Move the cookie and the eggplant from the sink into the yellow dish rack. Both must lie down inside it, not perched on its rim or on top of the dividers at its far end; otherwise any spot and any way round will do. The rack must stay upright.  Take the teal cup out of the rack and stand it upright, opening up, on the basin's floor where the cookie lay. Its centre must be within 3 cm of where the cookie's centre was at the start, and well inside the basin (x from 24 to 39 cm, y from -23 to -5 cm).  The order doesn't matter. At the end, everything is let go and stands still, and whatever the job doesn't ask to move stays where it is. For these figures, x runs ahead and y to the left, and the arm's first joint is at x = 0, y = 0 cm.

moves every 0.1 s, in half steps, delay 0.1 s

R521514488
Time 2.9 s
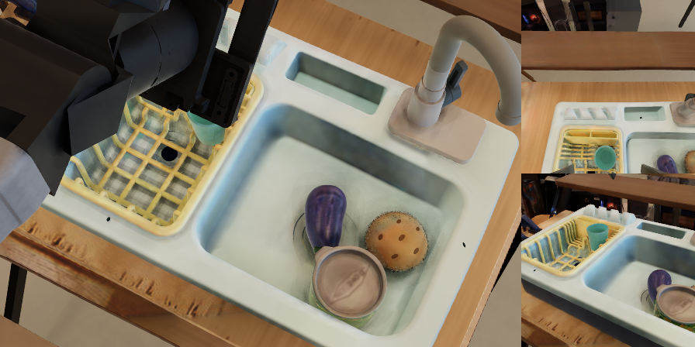C567 R489649337534568565588500453074

R541526473
R571550450492494503500
R586574431483484507500
R587592423473470512490
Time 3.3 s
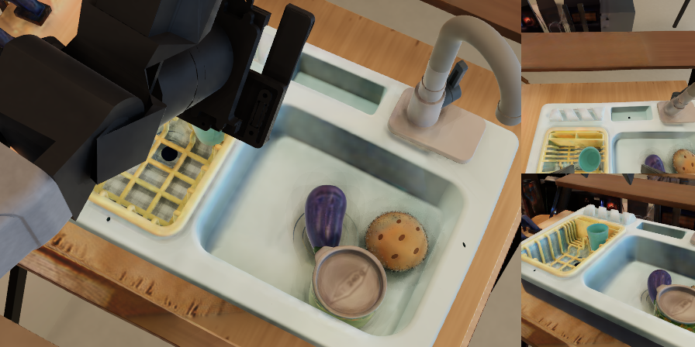C567 R497651332537568564587500450074

R577608425464458517490
R554622437460452521490
R537616447460450521495
R517596471471456513500
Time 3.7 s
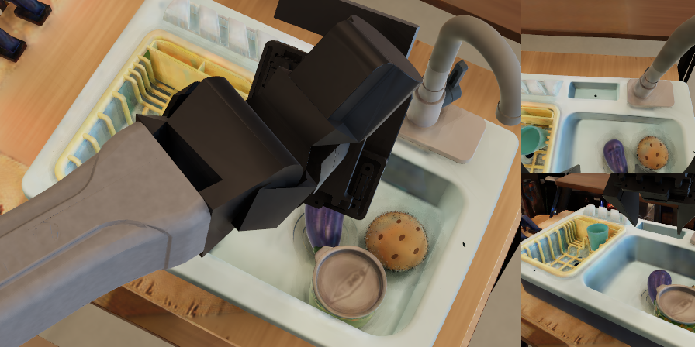C567 R514666320525580555592499460056

R507584487477464510500
R497554494487476507500
R492534495491486505500
R490520495495492506500
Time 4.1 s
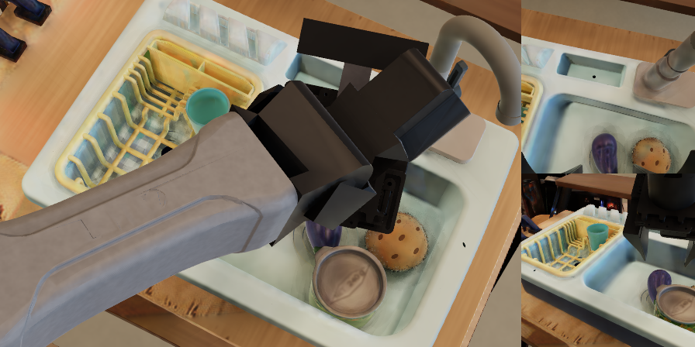C567 R516677318514586549597498475056

R490516495497494506500
R490516495497496508500
R488516495497496508500
R490516495497498508500
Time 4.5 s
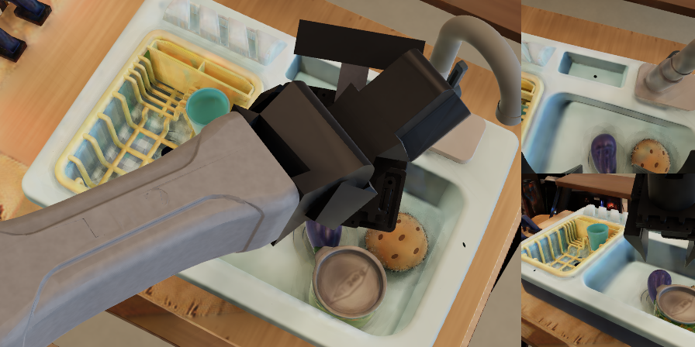C567 R516677318514586549597498477056

R491514493497500508500
R493512493497500506500
R495508493
R496506496
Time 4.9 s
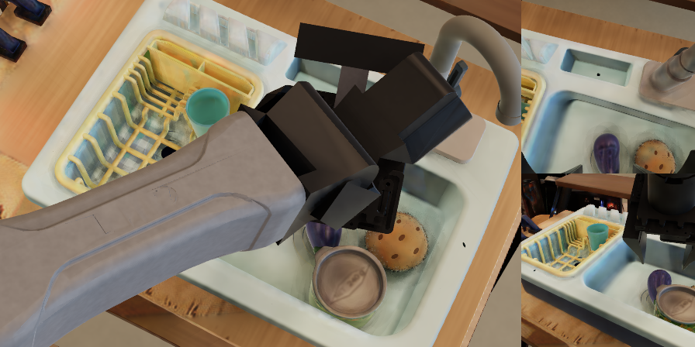C567 R516678318511587549598500478056

R496504496
R496504498
R498504498
hold
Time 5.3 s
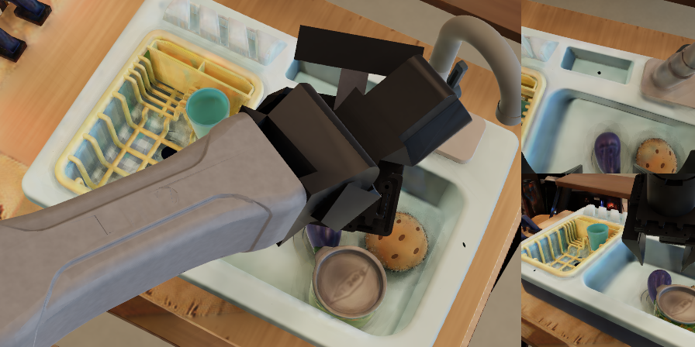C567 R515679318510587549598501478056

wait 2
R504524504498496500500
R507548511498494500500
R509564515498490500500
R510566521500488498500
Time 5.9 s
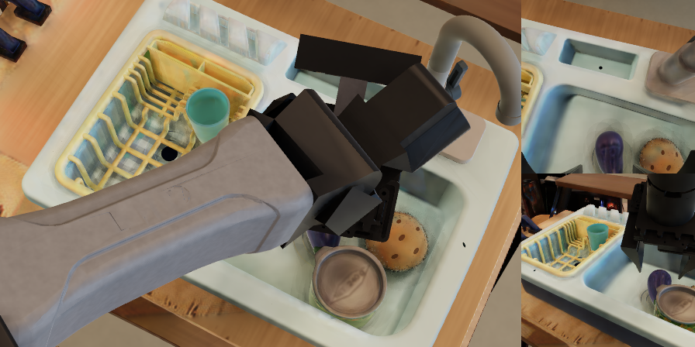C567 R514684317507588547598503479056

R516544526503490492500
R520526526507494489500
R516510524507496489500
R512502519505496490500
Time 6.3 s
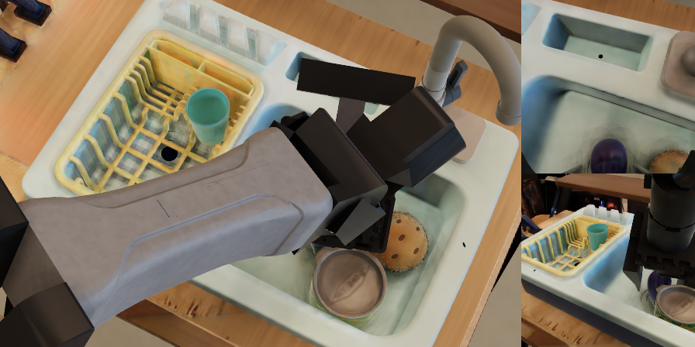C567 R515692317505589545598504481056

R512496519505496492500
R511496517505496494500
R509496517505496494500
R509494517505498494500
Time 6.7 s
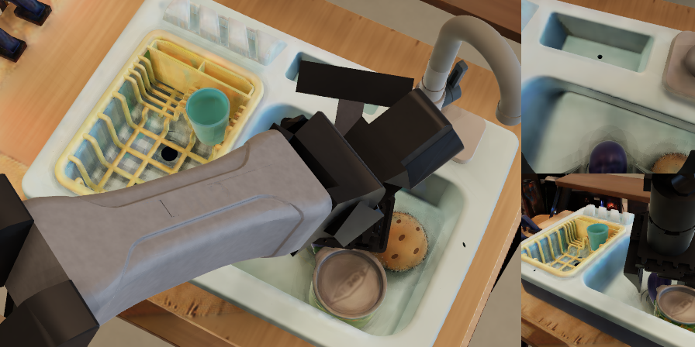C567 R515693318505589546598503482056

R509494515505498494500
R507494511
R505494507
R504496502
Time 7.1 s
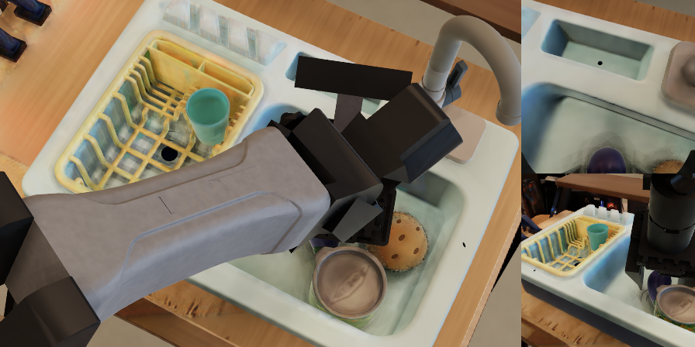C567 R516693319507588547599502483056

R502496502
R502496502
hold
hold
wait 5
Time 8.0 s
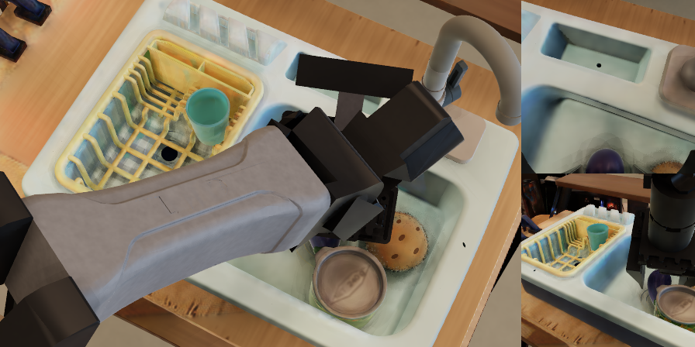C567 R516693320507588548599501483056

hold
hold
R498500498500500500468
R498500498500500500468
R498498498500500500481
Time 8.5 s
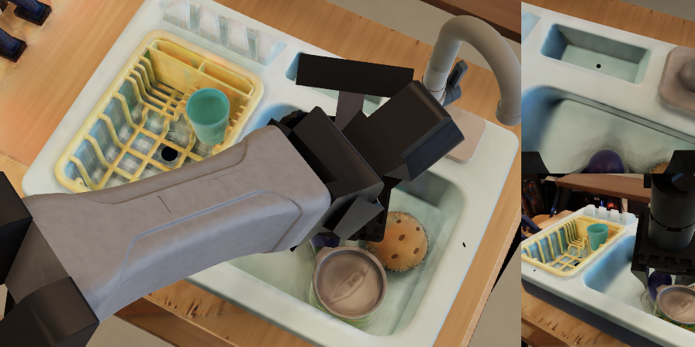C567 R516692320507588548599501483038

R498498498498500500492
R492484503498500500492
R483470507498502500492
R469436515498510502490
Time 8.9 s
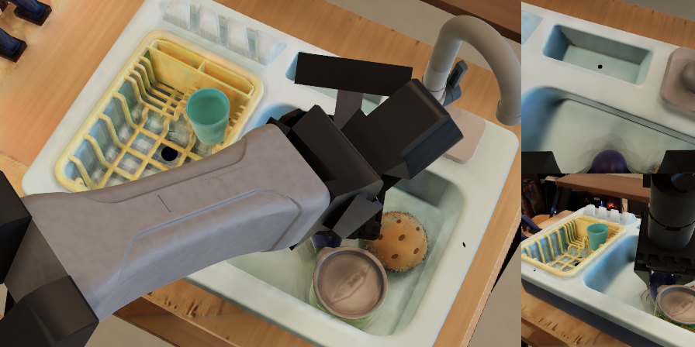C567 R516692320507588548599501484032

R456404518498518502490
R448386519498532504490
R444386515495542506490
R437410504493552511490
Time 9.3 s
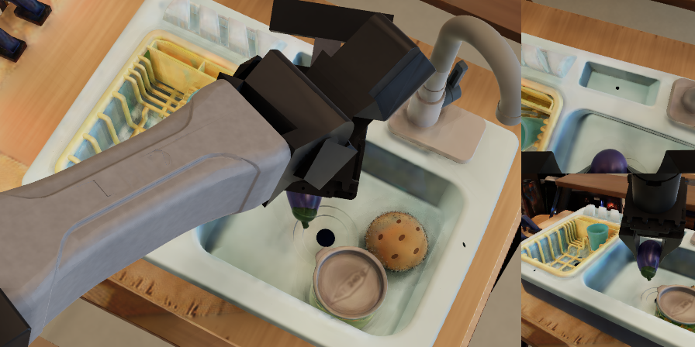C567 R510679327509587549598502479032

R432432496489556515490
R424450491488560517490
R420454491490560517490
R418456493493560515490
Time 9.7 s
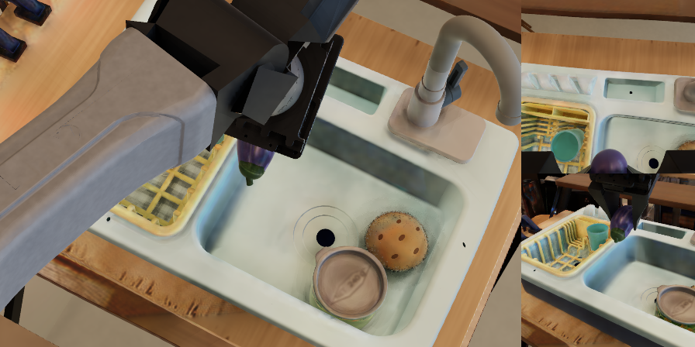C567 R499668330514588545591506460032

R416458495495562514490
R422468497497562512490
R428480498499564510490
R444500497499564510490
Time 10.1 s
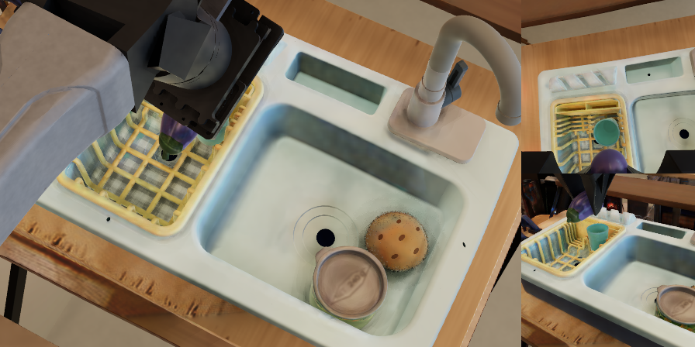C567 R484662333517590540579511440032

R456518498501564508490
R470550497499564510490
R480574500501564510490
R493598511503558506490
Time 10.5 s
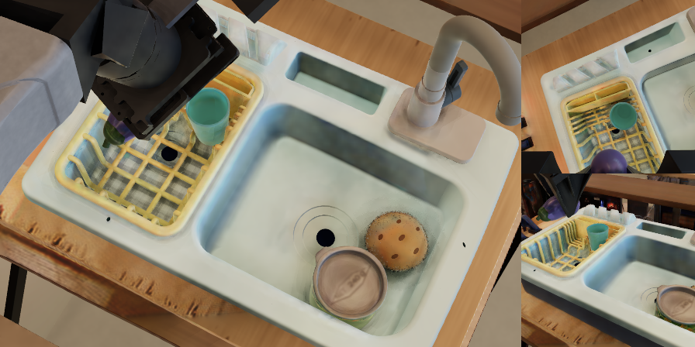C567 R475665333521592534561515422032

R502612522508554503490
R508600527510540499490
R513584531510530497490
R515556531510520495490
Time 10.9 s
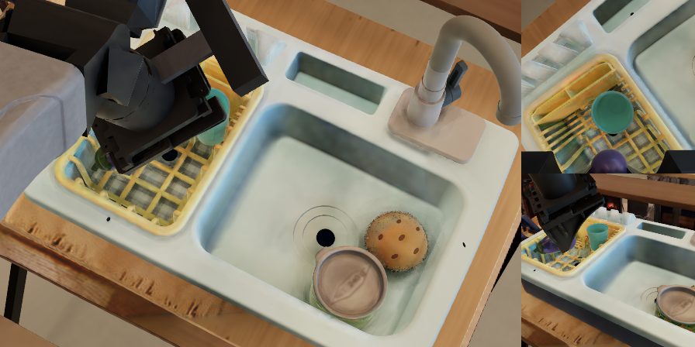C567 R472682333524593527543515411032

R516538527511514493490
R513522517509510495490
R509518507505508494490
R508514501500506496490
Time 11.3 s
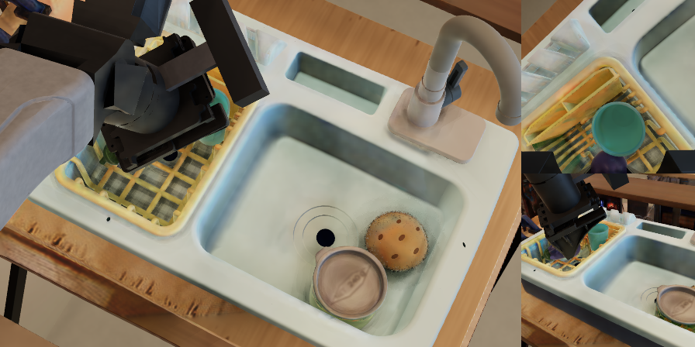C567 R473686337526592530538519410032

R506516497498504496490
R507516493496504498490
R507516493496504498490
R505514492
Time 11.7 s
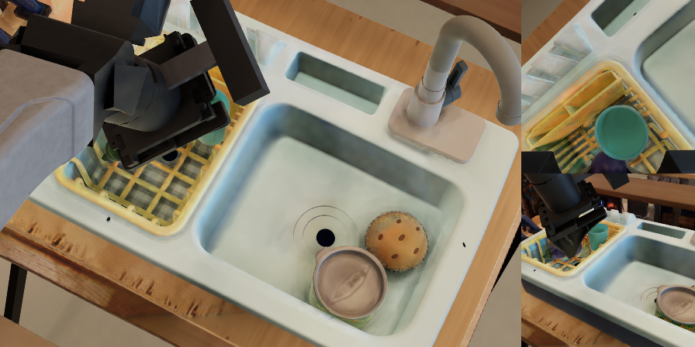C567 R474687338527591531538520410032

R503510494
R502504496
hold
hold
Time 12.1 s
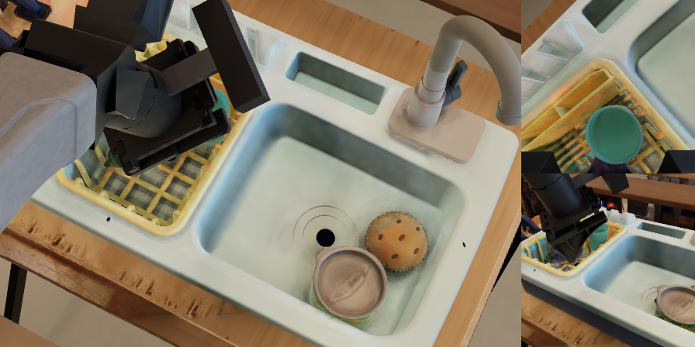C567 R474688337528591529537518409032

hold
hold
R500500500500500500516
R500498500500500500516
R500498500500500500512
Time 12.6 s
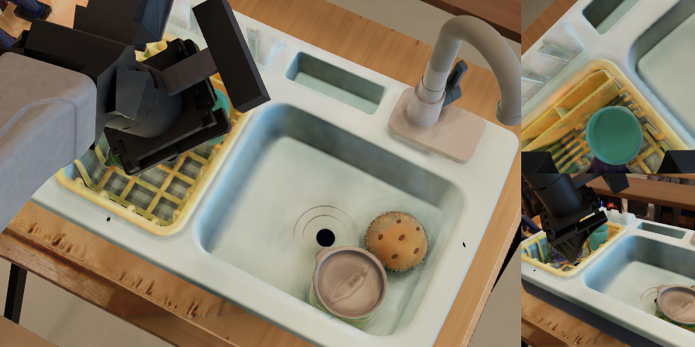C567 R474688337528591529537518409042

hold
R499480490
R496462480
R491426461
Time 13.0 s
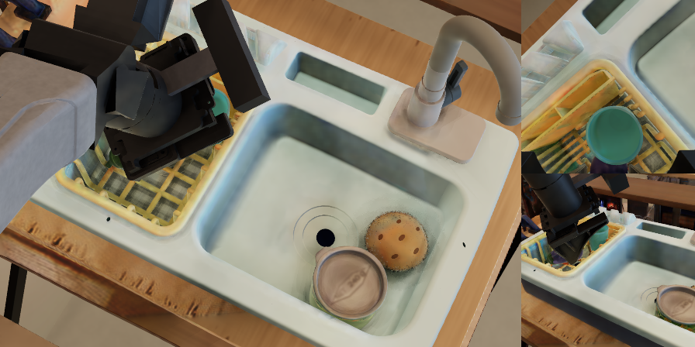C567 R474688336528591529537518409046

R489392447
R499378442500492500500
R511386439496486502500
R524422438488474503500
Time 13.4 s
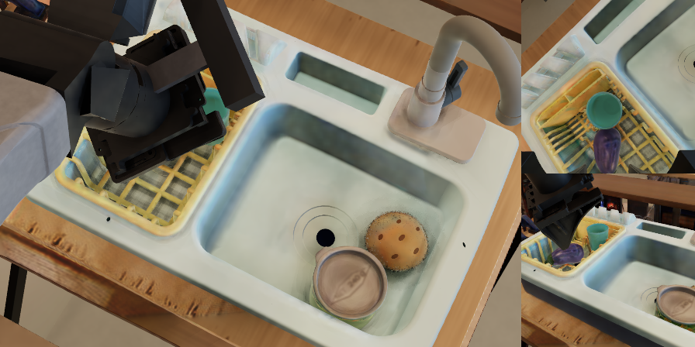C567 R474674331529590531537520409046

R528452438480462504500
R533474449477452506500
R538482459478446504500
R545492472480444504508
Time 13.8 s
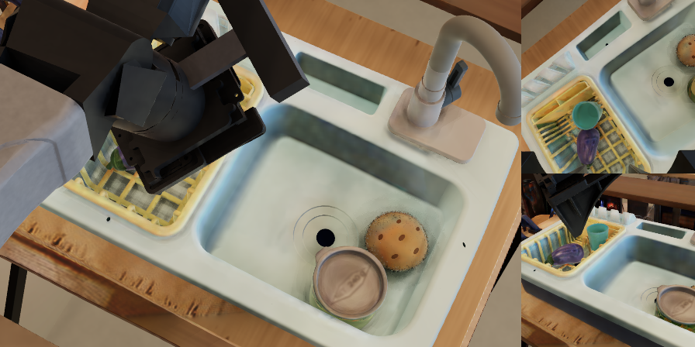C567 R483667323525593527548512413046

R546496474482442502508
R552496477484442501511
R556494479486442499505
R558492481486442499510
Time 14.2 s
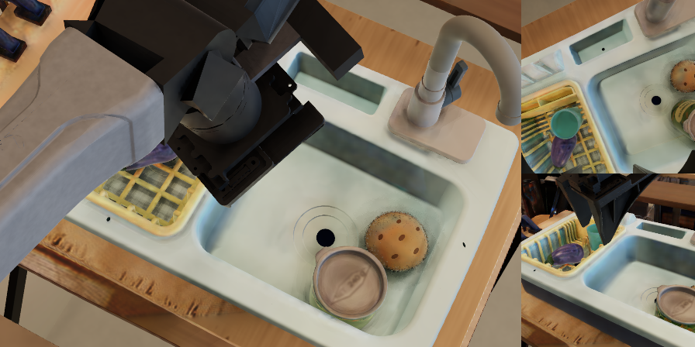C567 R491668320520595523564506424059

R560492483486442497505
R562494481486444497508
R562496481486444495500
R564496480488444495505
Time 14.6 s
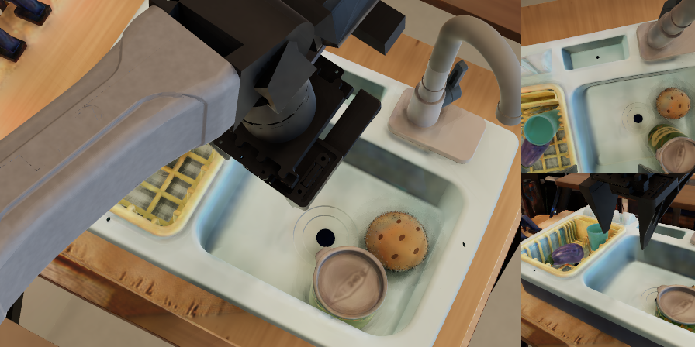C567 R502668318516597520580499440069

R564494482489444493500
R564496484489444493500
R564498486489442491500
R557506487489442489500
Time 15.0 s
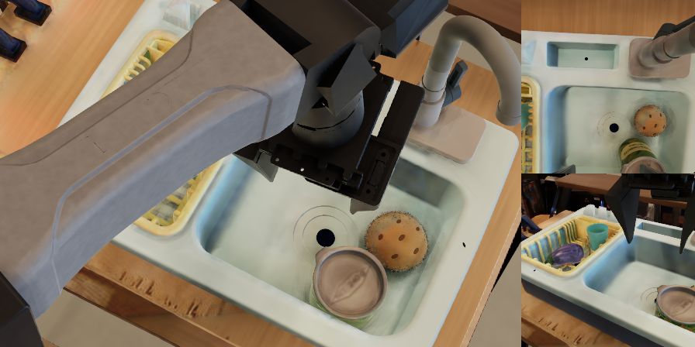C567 R513670316515597518591493460071

R553514487489440489500
R549524490491440485500
R549538494491440483500
R540548498493446485500
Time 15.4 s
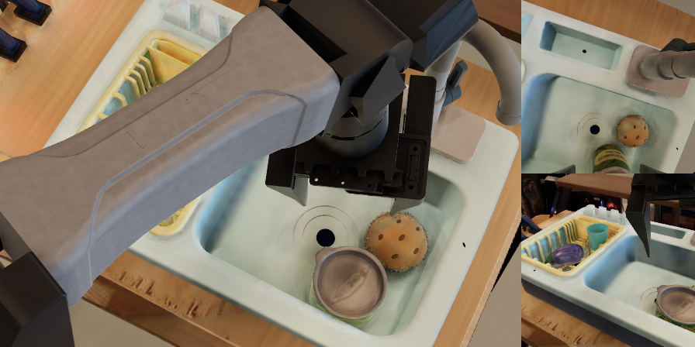C567 R520673314515597517598487485071

R536550499495454486500
R532530505499468488500
R526514506501480490500
R522498506503488492500
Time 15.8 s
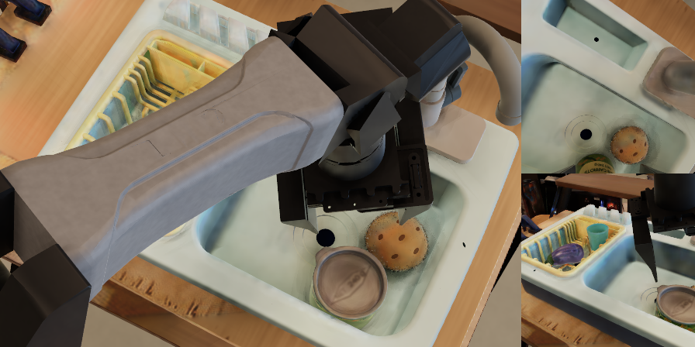C567 R522680313515597517599484505071

R516498503501492494500
R510498499
R508500499
R506500499
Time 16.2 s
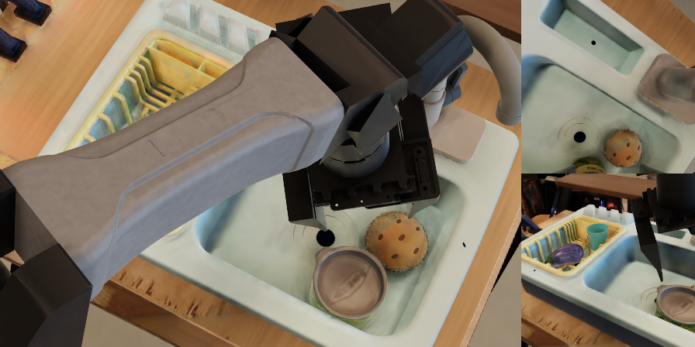C567 R524680314517597518598481508071

R504500498
hold
hold
hold
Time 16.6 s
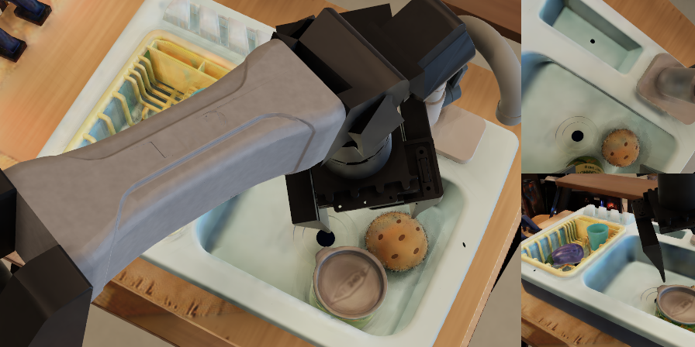C567 R525680314518597518598481509071

hold
R508516499502500502500
R516530499
R524548498504498504500
R524562500504498504500
R518556504504496504500
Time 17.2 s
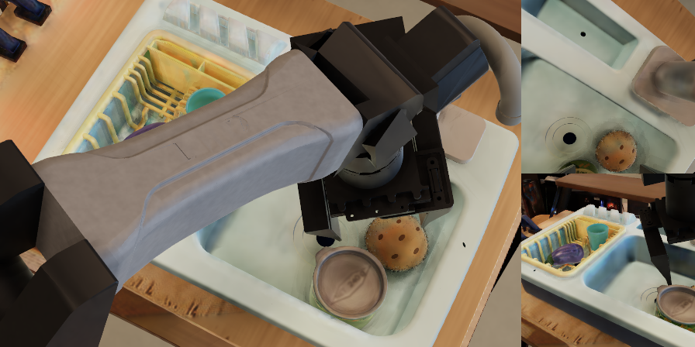C567 R528684312517597517598481509071

R513546509506496503500
R509532513506496501500
R507524511506498501500
R503514508
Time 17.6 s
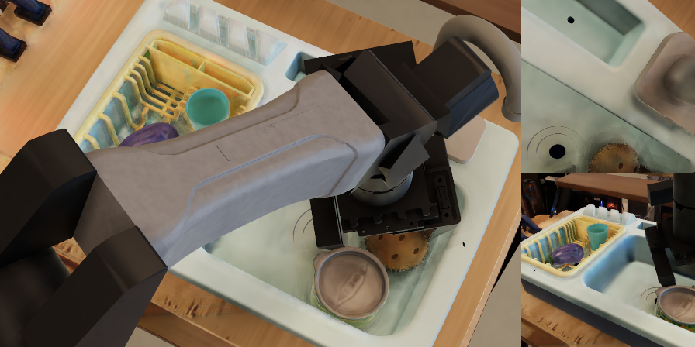C567 R530691312516597517598482509071

R499512506
R496508504
R494506503
R494506503
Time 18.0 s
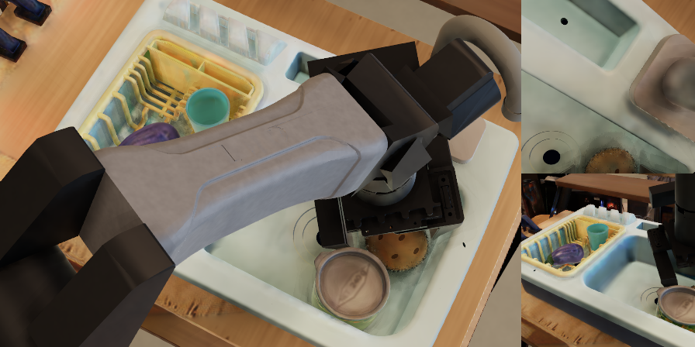C567 R531692313517597518598481509071

R494506503
R494504503
R496504502
R496504502
R496504502502498502460
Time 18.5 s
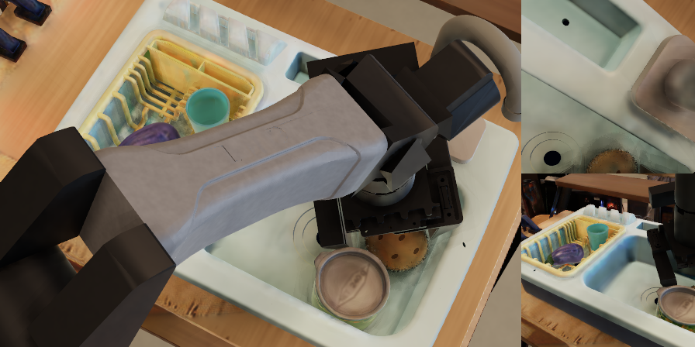C567 R531692313516597519598482509071

R496506502502498502460
R498504500500498500470
R500502498500500500492
R500500498500500500495
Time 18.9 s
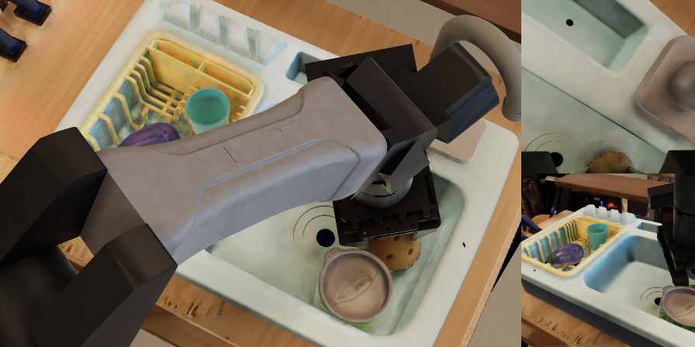C567 R530693313515597519598483510035

R500498498500500500495
R493486505500500500495
R489472511500500500505
R476438524500502500500
R465406535
R445376549500508500500
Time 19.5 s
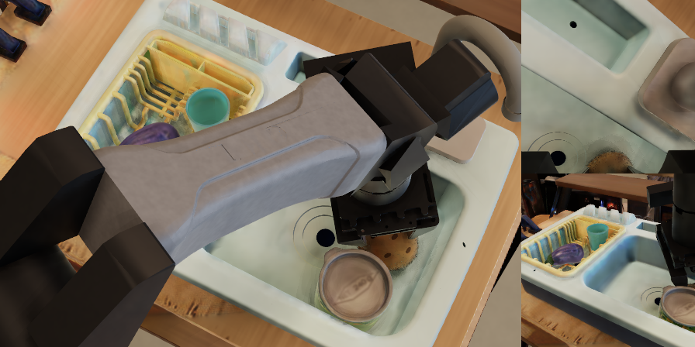C567 R529692314513597518598485510035

R438354561502514496500
R422352581507514487500
R408348588508516477500
R500500500500500500500
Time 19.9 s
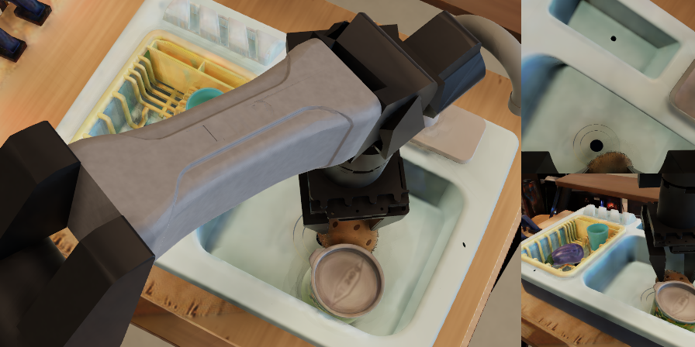C567 R519688314500599515600499505035

R500500500500500500500
R505496486
R505494484496504498500
R505494484
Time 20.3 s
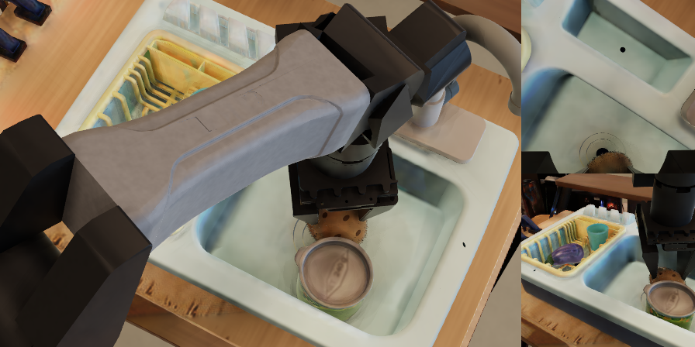C567 R517688316499599516600500508035

R505494484496504498500
R503490488496504496500
R503486492496504496500
R498480502496502496500
R495476506499502494500
R495474506499502494500
